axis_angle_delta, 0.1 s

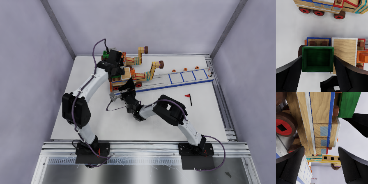R 385 84 137, 97 25 0, 0 -1 100, 79. L 432 180 193, 69 11 -71, 18 -98 2, 68. Camera -173 15 960, 51 2 -86, 1 -100 -2

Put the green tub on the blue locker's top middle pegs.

right position: -4.3 -1.1 0.1; rotation: 0.90 0.43 -0.05 8.8; gripper: 7.6
left position: 0.0 0.0 0.0; rotation: -0.34 0.29 -0.89 0.2; gripper: 6.7
